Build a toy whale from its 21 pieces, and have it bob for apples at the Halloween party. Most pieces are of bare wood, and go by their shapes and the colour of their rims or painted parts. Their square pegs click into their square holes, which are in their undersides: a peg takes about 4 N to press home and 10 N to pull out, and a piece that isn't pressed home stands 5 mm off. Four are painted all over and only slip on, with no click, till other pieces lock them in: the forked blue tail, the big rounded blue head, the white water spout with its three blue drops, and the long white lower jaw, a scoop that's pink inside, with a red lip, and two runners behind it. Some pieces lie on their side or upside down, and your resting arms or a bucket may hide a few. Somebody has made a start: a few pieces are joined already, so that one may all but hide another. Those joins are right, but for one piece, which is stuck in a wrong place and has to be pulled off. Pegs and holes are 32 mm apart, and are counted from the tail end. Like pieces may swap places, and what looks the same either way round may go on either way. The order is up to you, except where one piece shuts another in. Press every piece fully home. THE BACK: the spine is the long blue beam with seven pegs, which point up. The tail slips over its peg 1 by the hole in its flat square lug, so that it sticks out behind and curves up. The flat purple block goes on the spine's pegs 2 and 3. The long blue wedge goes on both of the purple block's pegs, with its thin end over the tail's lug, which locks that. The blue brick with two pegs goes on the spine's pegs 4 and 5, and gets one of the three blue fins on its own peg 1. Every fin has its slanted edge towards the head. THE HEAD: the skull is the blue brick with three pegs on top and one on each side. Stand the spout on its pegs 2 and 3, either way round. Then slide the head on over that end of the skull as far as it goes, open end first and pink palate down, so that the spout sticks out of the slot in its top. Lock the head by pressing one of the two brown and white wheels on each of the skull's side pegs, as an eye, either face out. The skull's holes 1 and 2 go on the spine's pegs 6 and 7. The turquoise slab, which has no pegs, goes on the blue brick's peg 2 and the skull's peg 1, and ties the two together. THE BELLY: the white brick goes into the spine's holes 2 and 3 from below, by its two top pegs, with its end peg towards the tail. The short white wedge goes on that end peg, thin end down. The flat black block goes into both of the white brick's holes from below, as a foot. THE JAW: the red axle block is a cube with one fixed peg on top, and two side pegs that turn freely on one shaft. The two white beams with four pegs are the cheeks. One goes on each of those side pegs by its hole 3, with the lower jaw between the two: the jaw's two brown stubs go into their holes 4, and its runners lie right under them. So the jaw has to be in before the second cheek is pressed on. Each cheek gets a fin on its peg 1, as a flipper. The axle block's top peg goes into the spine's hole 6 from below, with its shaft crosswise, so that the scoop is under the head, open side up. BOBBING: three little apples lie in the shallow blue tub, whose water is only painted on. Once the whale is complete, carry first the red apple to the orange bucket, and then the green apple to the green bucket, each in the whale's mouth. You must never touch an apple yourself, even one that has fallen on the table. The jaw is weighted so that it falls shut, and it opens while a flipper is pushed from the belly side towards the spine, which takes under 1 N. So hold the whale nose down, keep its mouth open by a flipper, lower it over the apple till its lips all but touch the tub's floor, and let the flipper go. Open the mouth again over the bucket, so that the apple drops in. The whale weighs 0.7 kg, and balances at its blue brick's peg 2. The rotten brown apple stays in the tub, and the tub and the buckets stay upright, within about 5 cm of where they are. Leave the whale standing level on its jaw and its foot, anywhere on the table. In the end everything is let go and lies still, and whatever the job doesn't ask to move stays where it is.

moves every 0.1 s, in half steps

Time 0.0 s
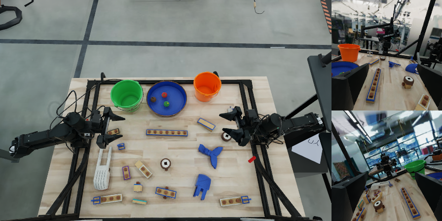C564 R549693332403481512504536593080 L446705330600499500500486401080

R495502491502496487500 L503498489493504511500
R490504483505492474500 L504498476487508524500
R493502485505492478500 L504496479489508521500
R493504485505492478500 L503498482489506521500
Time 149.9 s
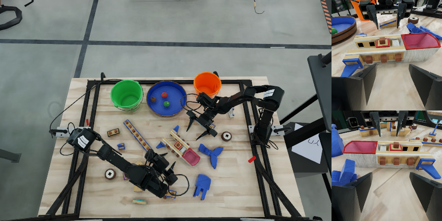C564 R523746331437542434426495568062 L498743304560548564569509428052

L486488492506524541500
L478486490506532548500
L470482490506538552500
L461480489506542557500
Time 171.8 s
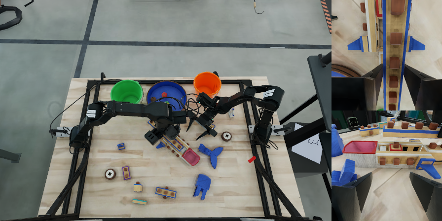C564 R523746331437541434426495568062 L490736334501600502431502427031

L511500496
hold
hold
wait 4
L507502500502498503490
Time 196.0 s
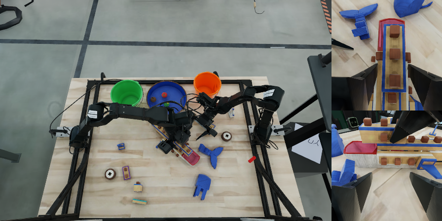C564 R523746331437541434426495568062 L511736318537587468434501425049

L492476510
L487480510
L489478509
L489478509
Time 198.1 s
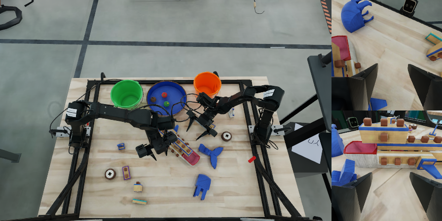C564 R523746331437541434426495568062 L486731298523576439410494457049

L402548403467554487500
L395540414466548486500
L397530429467542485500
L408522444473534486500
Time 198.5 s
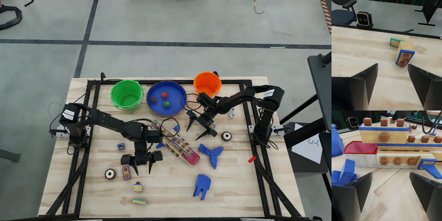C564 R523746331437541434426495568062 L466738282508558419401497489049

L428512462478526490500
L455506480487516494500
L481502492493506497500
L496500498
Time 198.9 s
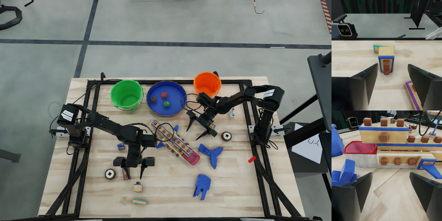C564 R523746331437541434426495568062 L458739278502550413400501498049

hold
hold
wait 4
L507508496
L517524490
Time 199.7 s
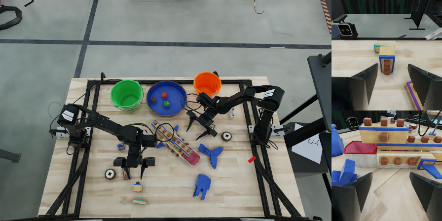C564 R523746331437541434426495568062 L459740277502550413400501498049

L521526488
L512514493
L503504498
hold
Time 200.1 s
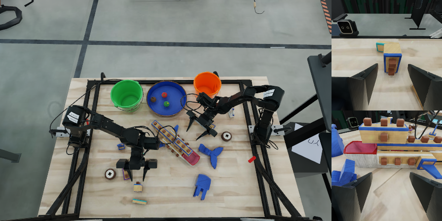C564 R523746331437541434426495568062 L461743276502550413400501498049

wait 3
L501506490
L500514481503500501500
L499518475
L500510484
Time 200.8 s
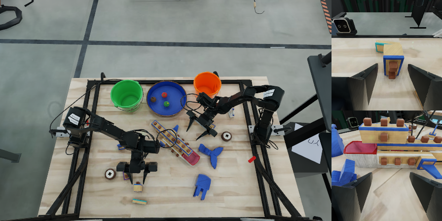C564 R523746331437541434426495568062 L461745273502551414400501498049

L500510484
L502512480
L500510484
L500508488
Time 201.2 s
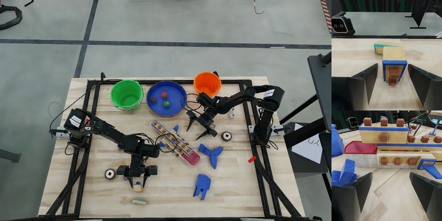C564 R523746331437541434426495568062 L461747270502551414400501498049

L500508488
L500508488
L499504491
L499504498500500500467
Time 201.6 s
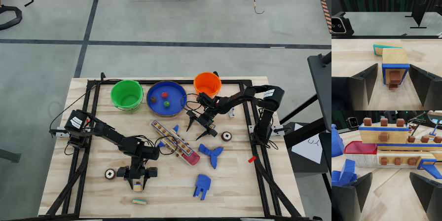C564 R523746331437541434426495568062 L461748268502551414400501498043

L500502500500500500467
L501502502500498500478
L500500500500500500485
L498502501500500500485
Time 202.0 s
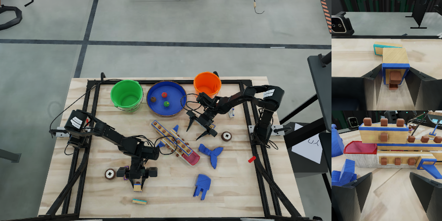C564 R523746331437541434426495568062 L461748268502551414400501498031

L502500499500500500485
L500472500
L498440501
L500422500
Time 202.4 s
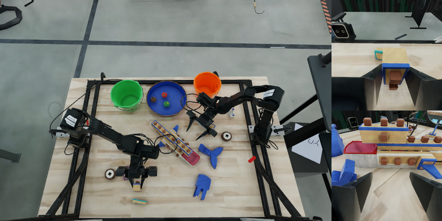C564 R523746331437541434426495568062 L461741268502551414400500498031

L497422499
L499452498
L499484498
hold
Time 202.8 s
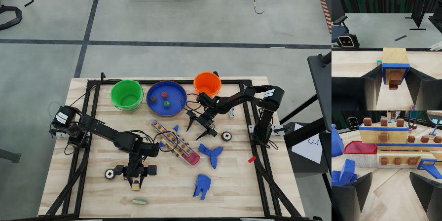C564 R523746331437541434426495568062 L461733268502551414400501498031

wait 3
L501500502
L501500502499498503490
L504500502501494506490
L508500505502492511490
L510500508503488512490
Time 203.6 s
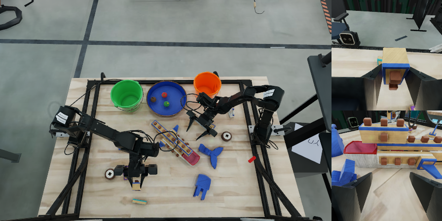C564 R523746331437541434426495568062 L462733268503552415400496494031

L513496511502486515490
L514498512502484520490
L517498513502482522490
L518498515503478524490
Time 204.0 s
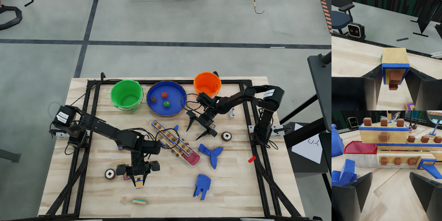C564 R523746331437541434426495568062 L465733271506554416403483482031

L521498515504476526490
L522498517503474528490
L524496521502472531490
L523496523502470534490
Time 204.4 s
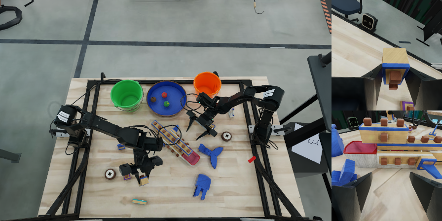C564 R523746331437541434426495568062 L469733275510558419414464464031

L523496523502468534490
L524496525500464535490
L525496527501462537490
L526494528500462539490
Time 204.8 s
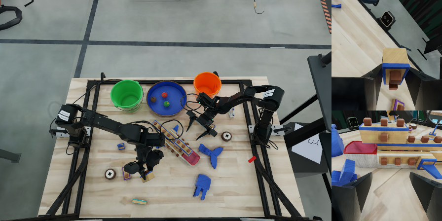C564 R523746331437541434426495568062 L474732280515562423437446445031

L527494530500460539490
L526494531498458539490
L527494533498456539490
L527492533496456540490
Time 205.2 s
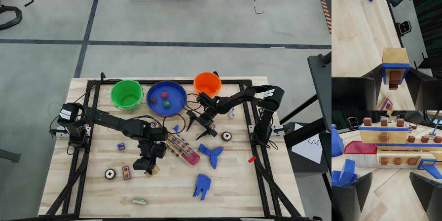C564 R523746331437541434426495568062 L478732286519566427472433431031

L526492536496454540490
L523494538496452540490
L524492539496450540490
L524492539494450541490
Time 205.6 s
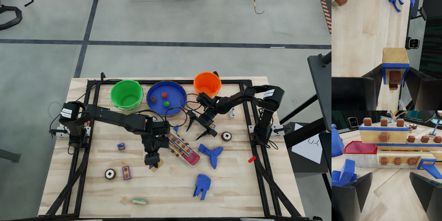C564 R523746331437541434426495568062 L483730294524571433515430431031

L524492539493450539490
L522492540492450537490
L521492543492448537490
L519490543491448536490
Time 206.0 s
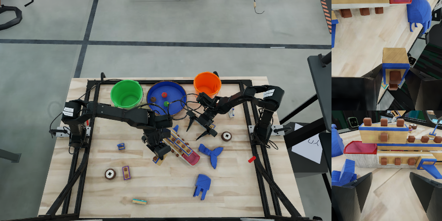C564 R523746331437541434426495568062 L486729302527575439555436446031

L516492542491448536490
L516492542490448534490
L516492542489448532490
L513492541489448532490
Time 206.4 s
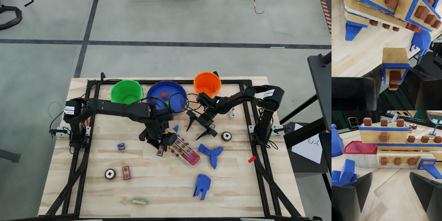C564 R523746331437541434426495568062 L489727310530578445583450476031

L513490541490450530490
L510490540490450527490
L509492539490452527490
L509492539489454525490
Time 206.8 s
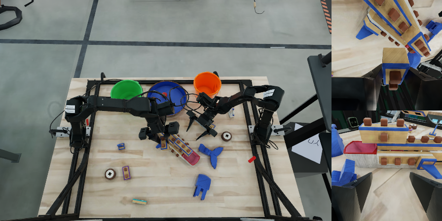C564 R523746331437541434426495568062 L491725317533581451594467509031

L508492537488454523490
L506492536490456522490
L505492535491458520490
L503492533491460520490
